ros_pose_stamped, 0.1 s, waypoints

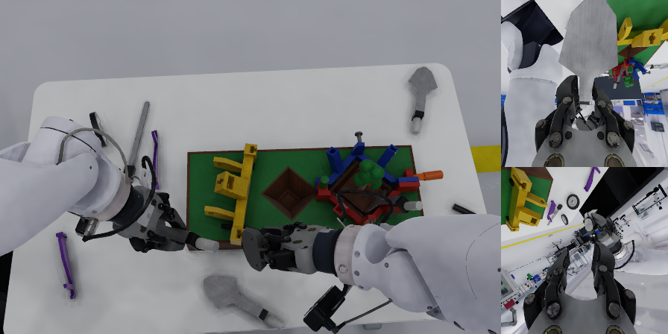R 327 49 310, 29 78 -56, -56 61 56, 37. L 361 177 241, -17 -49 -86, 94 -35 1, 23. Camera 139 72 1019, 39 -2 -92, -6 -100 0
right_pose: {position: {x: 0.3269, y: 0.0494, z: 0.3096}, orientation: {x: -0.206, y: 0.858, z: 0.390, w: 0.265}}
right_gripper: {position: 0.0369}
left_pose: {position: {x: 0.3609, y: 0.1766, z: 0.2409}, orientation: {x: 0.793, y: 0.548, z: -0.215, w: 0.158}}
left_gripper: {position: 0.0227}

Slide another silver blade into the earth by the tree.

right_pose: {position: {x: 0.3275, y: 0.0555, z: 0.3077}, orientation: {x: -0.207, y: 0.857, z: 0.391, w: 0.264}}
right_gripper: {position: 0.0375}
left_pose: {position: {x: 0.3594, y: 0.1561, z: 0.2525}, orientation: {x: 0.784, y: 0.558, z: -0.219, w: 0.162}}
left_gripper: {position: 0.0000}
